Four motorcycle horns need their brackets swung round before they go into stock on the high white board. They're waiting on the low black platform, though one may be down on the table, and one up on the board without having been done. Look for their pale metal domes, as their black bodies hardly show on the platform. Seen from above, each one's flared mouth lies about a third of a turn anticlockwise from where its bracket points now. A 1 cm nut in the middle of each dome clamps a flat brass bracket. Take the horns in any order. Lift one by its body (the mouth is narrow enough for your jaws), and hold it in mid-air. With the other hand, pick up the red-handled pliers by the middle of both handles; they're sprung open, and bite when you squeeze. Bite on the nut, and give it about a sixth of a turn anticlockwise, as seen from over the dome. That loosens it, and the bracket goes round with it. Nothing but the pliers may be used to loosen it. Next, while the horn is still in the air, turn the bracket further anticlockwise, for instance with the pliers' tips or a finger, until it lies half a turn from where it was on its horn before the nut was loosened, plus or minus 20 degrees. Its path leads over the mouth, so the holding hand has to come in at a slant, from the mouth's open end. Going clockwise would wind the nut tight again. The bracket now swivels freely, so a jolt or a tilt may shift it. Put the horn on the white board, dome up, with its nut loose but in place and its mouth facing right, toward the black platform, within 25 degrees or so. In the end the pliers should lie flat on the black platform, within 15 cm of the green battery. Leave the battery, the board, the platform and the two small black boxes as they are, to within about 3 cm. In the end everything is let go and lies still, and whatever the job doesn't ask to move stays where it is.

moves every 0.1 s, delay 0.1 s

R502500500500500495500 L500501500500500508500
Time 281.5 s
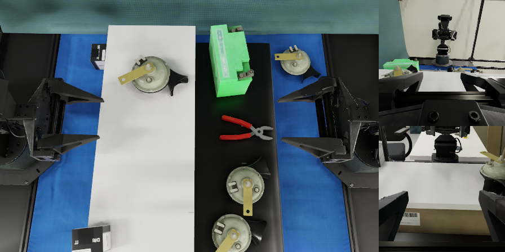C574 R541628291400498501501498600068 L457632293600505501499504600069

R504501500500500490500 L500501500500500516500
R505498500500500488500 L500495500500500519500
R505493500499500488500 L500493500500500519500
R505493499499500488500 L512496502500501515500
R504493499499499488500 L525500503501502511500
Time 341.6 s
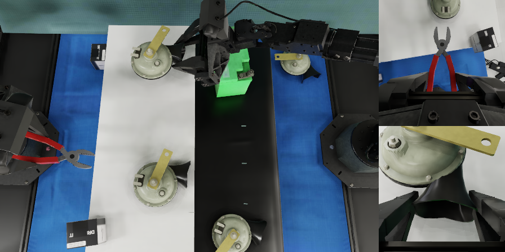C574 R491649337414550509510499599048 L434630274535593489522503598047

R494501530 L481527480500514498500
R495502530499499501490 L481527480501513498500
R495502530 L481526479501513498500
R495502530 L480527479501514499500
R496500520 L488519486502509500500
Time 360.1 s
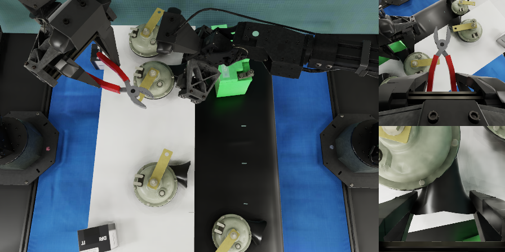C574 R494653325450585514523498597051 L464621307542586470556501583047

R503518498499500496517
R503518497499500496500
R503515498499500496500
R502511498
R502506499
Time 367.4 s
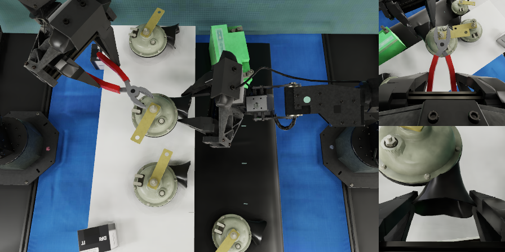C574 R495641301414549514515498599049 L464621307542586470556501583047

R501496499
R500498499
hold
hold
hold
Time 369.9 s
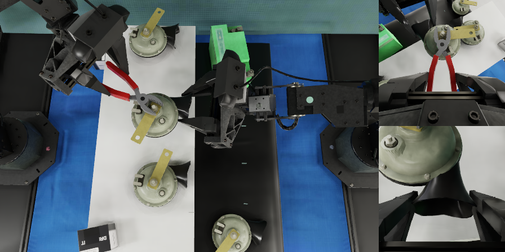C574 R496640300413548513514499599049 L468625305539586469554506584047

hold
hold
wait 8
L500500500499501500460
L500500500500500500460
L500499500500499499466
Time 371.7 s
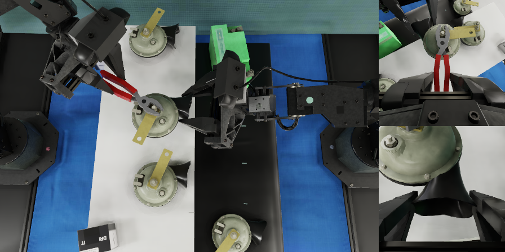C574 R496640300413548513514499599049 L467625303541587472547507588028

L495498486502478499490
L496498486502478499490
L497498486502478499490
L498498486502479499490
L499498486503479499490
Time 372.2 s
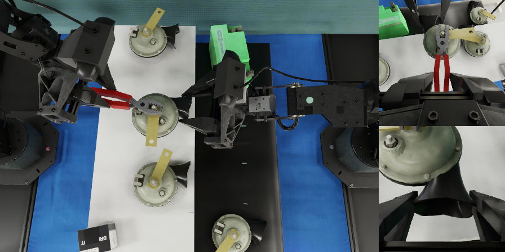C574 R496640300413548513514499599049 L465625297547588489512506599028

R499498501 L500498486503479499490
L502498486504479499490
L503499487504480499490
L503499492503488499490
L503498494503489500490
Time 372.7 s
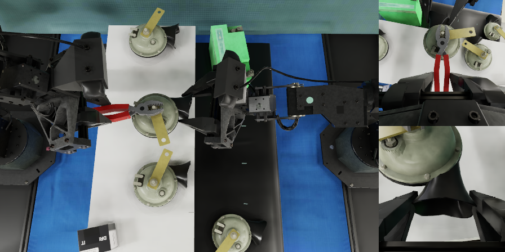C574 R496640300413548513514499599049 L465625291547588506481503598028

L504498494503487500490
L504497493503487500490
L504498496503493500490
L504497498503493500490
L505497496502491500490
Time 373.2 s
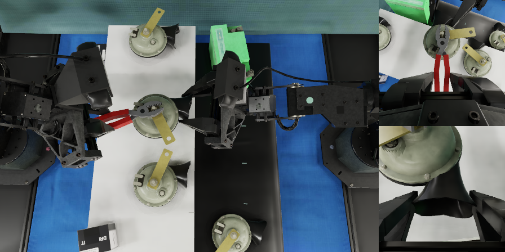C574 R496640300413548513514499599049 L466625289545588515465502594028

L505497495502489500490
L505497495503490500490
L504498498503494500490
L503497500502498499490
L503497501
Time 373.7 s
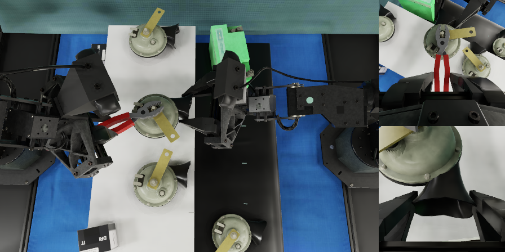C574 R496640300413548513514499599049 L467625287542588521454501589028

L503497501
L503497501
L503497501
L502498502
L502497501
L502498501
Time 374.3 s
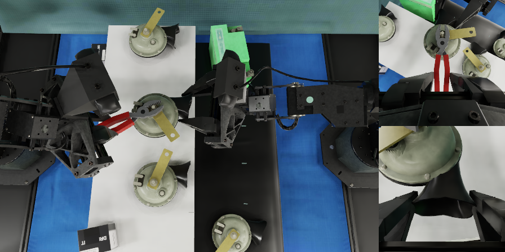C574 R496640300413548513514499599049 L467625287542588522453500588028

L502498501
L502498501
L502498500
L502498501
L502498501501500499517
L502498501501500499517
L501498500500500499513
R501503499
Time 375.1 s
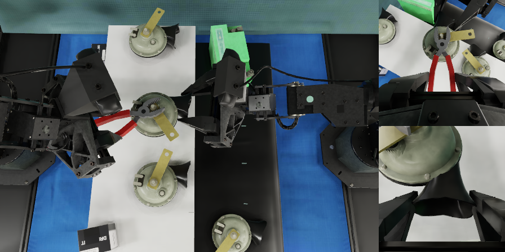C574 R495639301413547513514499599049 L468625287543587523453500588047

R501503499
R501503499
R501503500
R501503499 L499489497499500503500
R501503499 L500477495497500505500
R501502499 L502477488494500510500
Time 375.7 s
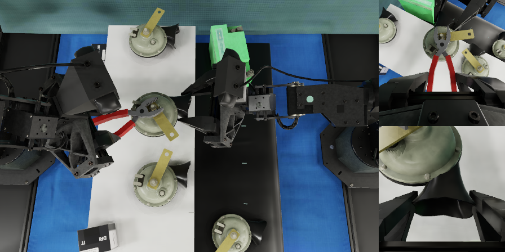C574 R495639301413547513514499599049 L468621286541589521453500588047

R501503500 L503483482492500515500
R501502499 L504487479490500518500
R501503499 L504487479489500519500
L503487479489499520500
L503487480489500519500
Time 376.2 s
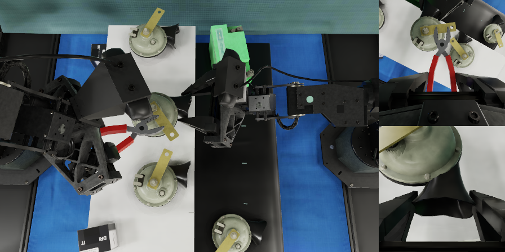C574 R495639301413547513515499599049 L469614276516598507454501589047

L501501486492500514500
L500515492495499509500
L503514498498498504500
L506509502
L512505508
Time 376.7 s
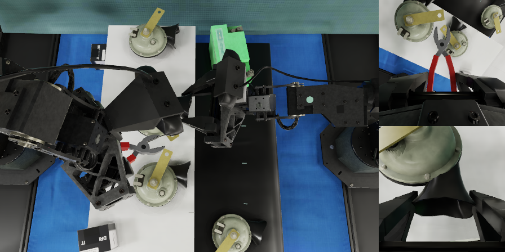C574 R496639301413548513515499599049 L471617271504600500455501589047

L518503511
L519501516
L517501519
L514500522
L512499524
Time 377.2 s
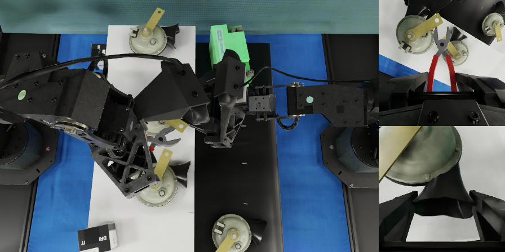C574 R496640301413548513515499599049 L478618277503600500454501589047

L507499526
L503499527
L499498526
L496499527
L493499522
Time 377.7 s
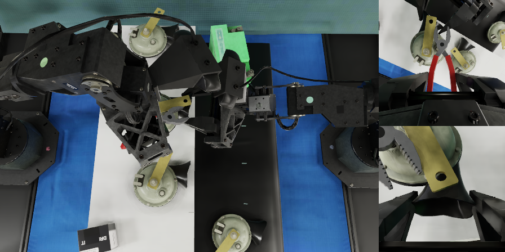C574 R496640300413548513515499599049 L481619287502600500454501589047

L490498518
L488495513
L489494510
L491495506
L493496504
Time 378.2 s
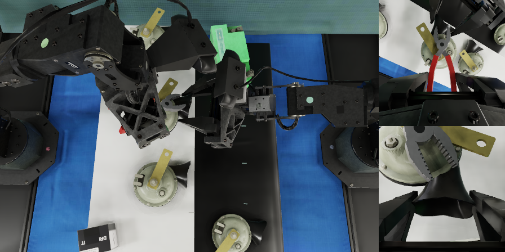C574 R496640300413548513515499599049 L479619292502600500453500588047

L493488501501500496500
L492482499502500493500
L491477496504500490500
L491474494504500489500
L492481495503500492500
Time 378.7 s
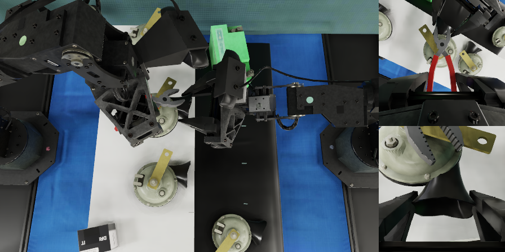C574 R496640300413548513515499599049 L478614291510599504454501589047

L494489498501500496500
L496492500
L496493501
L496494501
L496494501
L496495501
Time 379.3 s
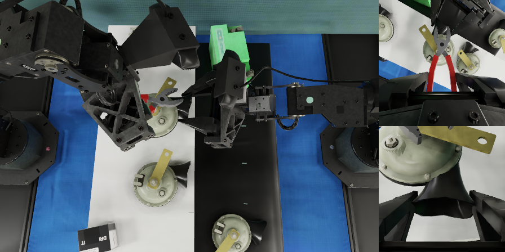C574 R496640300413548513515499599049 L477612290512599505454501589047

L498497501
L499499501
hold
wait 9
R499500509 L497503505500507497500
R498501518501500499490 L494506509500515494500
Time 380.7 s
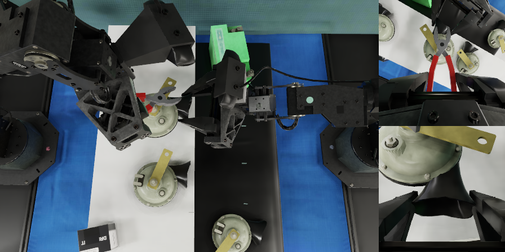C574 R496640300413548512513498599049 L477611290515599505456502590047

R498504525 L492507513499519492500
R498507529499503499490 L492509515499519492500
R497507527498503500490 L492509514499520492500
R496509525498502500490 L492510513499520492500
R496509524498502501490 L493510513499520492500
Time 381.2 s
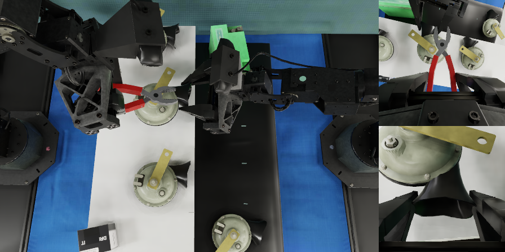C574 R495644310414550513512495599049 L473613296528596497487507599047

R497510524497503501490 L493510513499520492500
R497511524497503500490 L493510512499520493500
R498513524497503499490 L494511512499520493500
R498514523497503499490 L494511512499521492500
R498512521498502500490 L494510511498519493500
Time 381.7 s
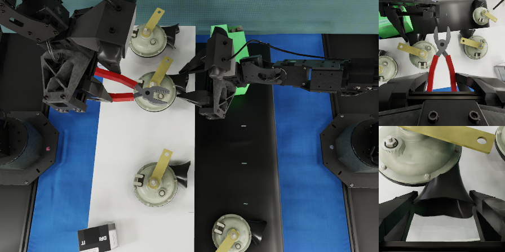C574 R494649319415550514513494599049 L469616301537592486522506597047

R499508514 L496508508498512495500
R499507507497501501490 L497509507498512496500
R500509503497501500490 L497509505498515496500
R500510502 L497509507498513496500
R501508501 L498508506498511496500
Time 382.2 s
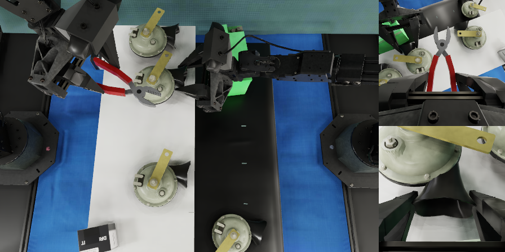C574 R493653323415550515514495599049 L466618305541588477542504591047

R501507501 L498508504498510497500
R501507501 L498507504497510497500
R501507501 L498507504497510497500
R501505501 L499506503497507498500
R501504500 L500504501498504499500
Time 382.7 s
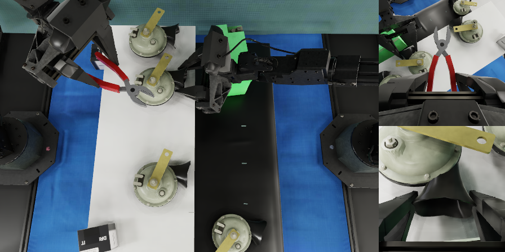C574 R493655323415550515515495599049 L464620307542586471555501584047

R501503501 L502505499498502501500
R501503500499499500521 L502504498
R501503500499499500521 L502504499
R501502500499499500517 L502504498
R501502499 L502504499
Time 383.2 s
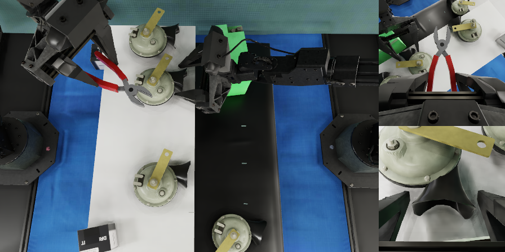C574 R493655323415550515515495599067 L464620307542586470556502583047

R501502500 L502505500
R502502500 L502503500
R501502500 L501502500
hold
hold
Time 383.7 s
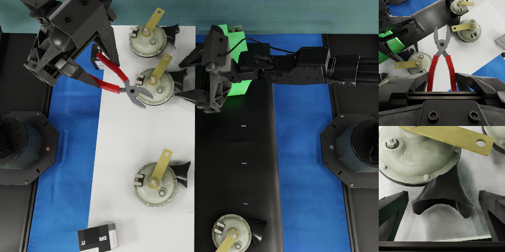C574 R493655323414550514514496599067 L464621307541586469556503583047

hold
hold
R512494498
R524487496
R530481490500501499500
R528481487501501498500
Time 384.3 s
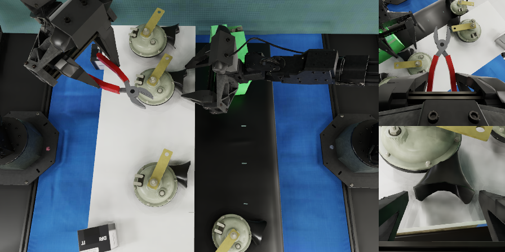C574 R501653322416552515517499599067 L464621307541586469556503583047

R519487488503499498500
R512493482504497496500
R509496481502499495500
R509496475502499493500
R507496480504498494500
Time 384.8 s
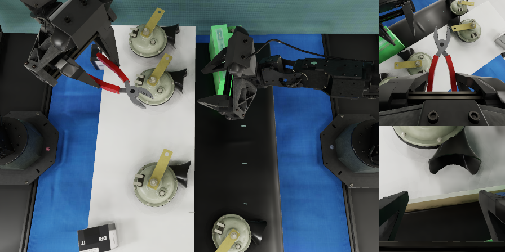C574 R507652316421559515520501598067 L464621307541586469556503583047

R509496476504498494500
R511495471502500494500
R513496464502499496500
R514499461503499497500
R514501463503499500500
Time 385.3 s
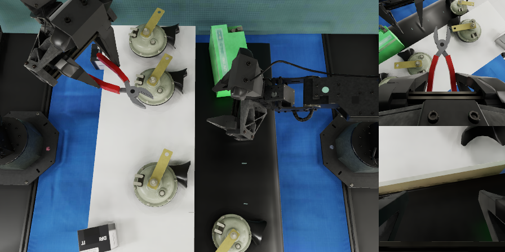C574 R513653304428567518522498597067 L464621307541586469556503583047

R514502463503499502500
R514504463503499503500
R514505463503499503500
R514505463504499503500
R514505463504499504500
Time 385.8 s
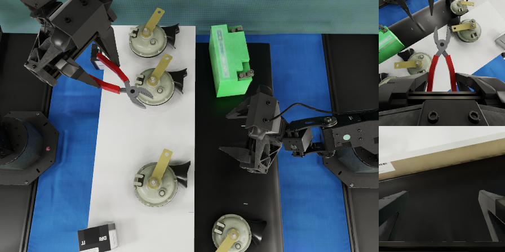C574 R520656289427565522526498596067 L464621307541586469556503583047

R514505463503499504500
R515506463503499503500
R515506463503499503500
R514508463503500503500
R514509463503500503500
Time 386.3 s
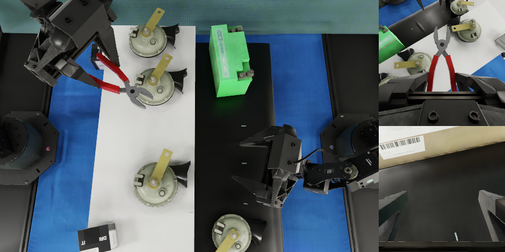C574 R526658274424560524529498596067 L464621307541586469556503583047

R515509464503500503500
R515509464503500503500
R515509464503500503500
R514508463503500503500
R514507462502501504500
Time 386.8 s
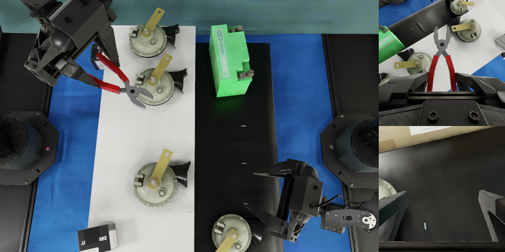C574 R534663259423557528532497595067 L464621307541586469556503583047

R507502473501500503500
R506501475501499503500
R506501477501501503500
R508501474501500503500
R505500480
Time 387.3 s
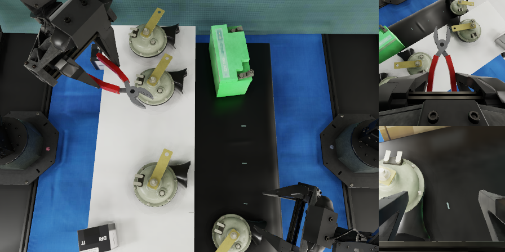C574 R538665249422554531534496594067 L464621307541586469556503583047

R504499483
R503499485500500503500
R504500483
R503500485
R502499487
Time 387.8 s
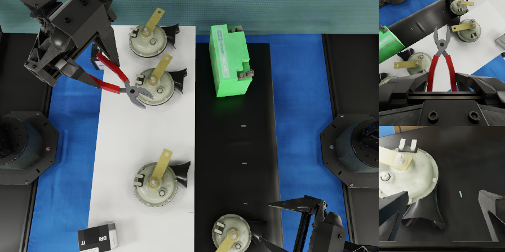C574 R540666245421552531535496594067 L464621307541586469556503583047

R502498487500500502500
R503499486
R503498487
R501498490
R500498493
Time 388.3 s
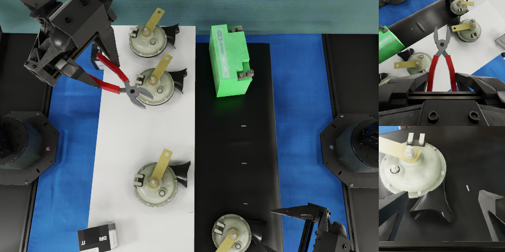C574 R541666242421552532535496593067 L464621307541586469556503583047

R499498494
R500498494
R500497494
R500497494
R499498496
R499498497
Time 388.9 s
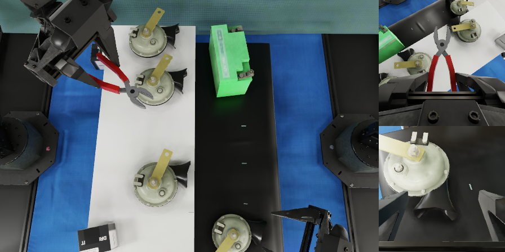C574 R541666241420552532535497594067 L464621307541586469556503583047

R500499498
R500499499
hold
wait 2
R499511500
R499523499
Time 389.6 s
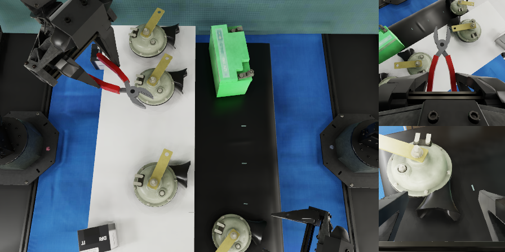C574 R541666240420551531535498594067 L464621307541586469556503583047

R499532499500500500500
R500536501500499499500
R496532504
R491528506
R487521509
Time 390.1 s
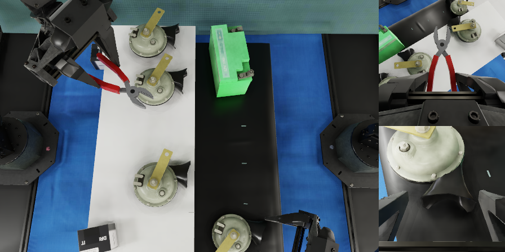C574 R539678238419551529533500594067 L464621307541586469556503583047

R487516510
R492510509
R496507508
R498504506501501499460
R499504506501501499460
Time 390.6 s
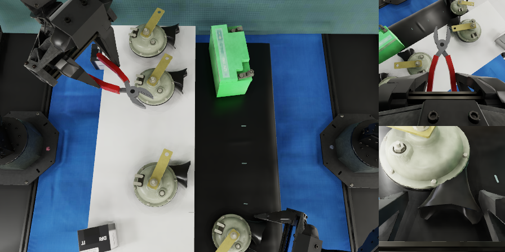C574 R535682239419551529533499594054 L464621307541586469556503583047

R499503507501501499460
R499502506501501499460
R499503506501501499460
R499503506501501499460
R499485509
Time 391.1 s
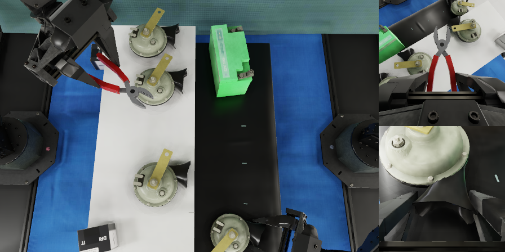C574 R535682239419551529533499594048 L464621307541586469556503583047

R500467512
R500452526499503501490
R501445536498503503490
R502444544499503503490
R502445547499503503490
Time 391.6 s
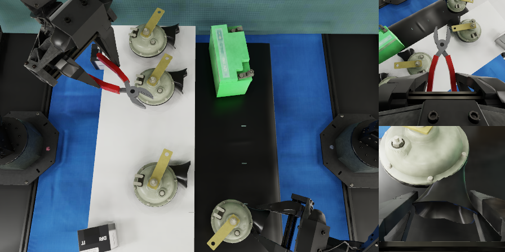C574 R535666251421552532535497593048 L464621307541586469556503583047

R503447546499503502490
R503448546499503502490
R503448546499502503490
R503448546499502503490
R501456538499501502490
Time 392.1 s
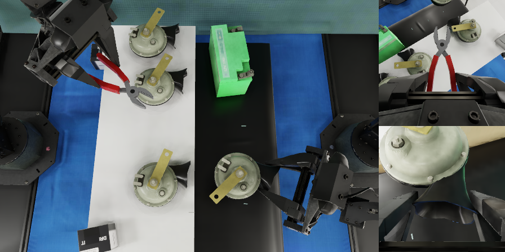C574 R536645272422551536539496592048 L464621307541586469556503583047

R498461530498501503490
R491465524498499504490
R486468523498498504490
R478474522498496503490
R472479521498495504490
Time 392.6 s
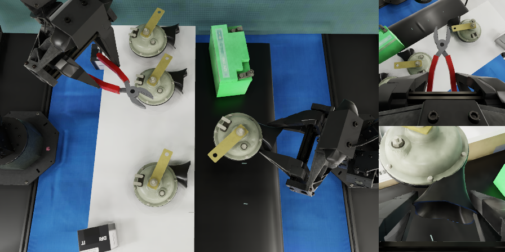C574 R533634286422551536540496592048 L464621307541586469556503583047

R466486516498493504490
R463493511498492504490
R461498506498491503490
R460499505499491504490
R459500504499491504490
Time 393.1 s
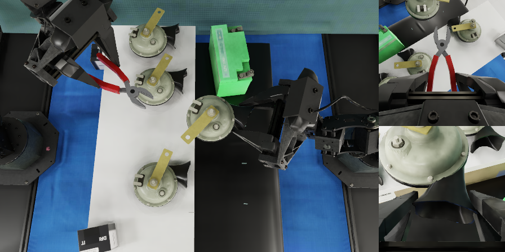C574 R517636295418551527530497595048 L464621307541586469556503583047

R459499504499491504490
R462498503498491504490
R466496502498492504490
R471494500497494505490
R480491498497496505490
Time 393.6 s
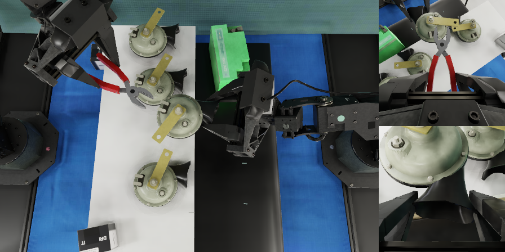C574 R505641298416551519521497598048 L464621307541586469556503583047

R483489497498496505490
R483489497499496505490
R483489497498497505490
R484488497498497504490
R486487498498497504490
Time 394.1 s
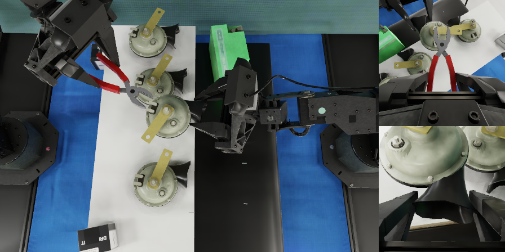C574 R501643299416552516517497599048 L464621307541586469556503583047

R486486497498497505490
R486487497497498506490
R486486497498498506490
R489485496498498505490
R492484496499498505490
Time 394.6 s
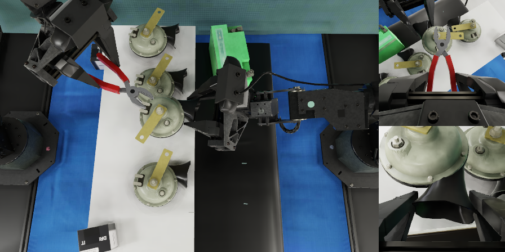C574 R498644300416552514514497599048 L464621307541586469556503583047

R493483496498499505490
R493484496498499505490
R494484495499499505490
R494483496499499505490
R495487496499499504490
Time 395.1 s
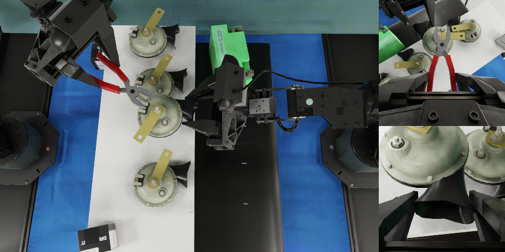C574 R497642300415550513514498599048 L464621307541586469556503583047

R497491496499499503490
R499495498
R500497498
R500498498
R500498498
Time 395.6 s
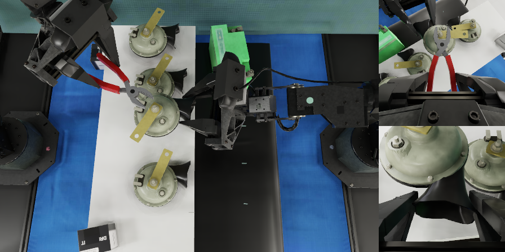C574 R496640299413549512513499599048 L464621307541586469556503583047

R500498499
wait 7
L505504500500502500500
L508509499500504500500
L508508499500503499500
L507508497500503500500
L507508496500503500500
L507508496500504500500
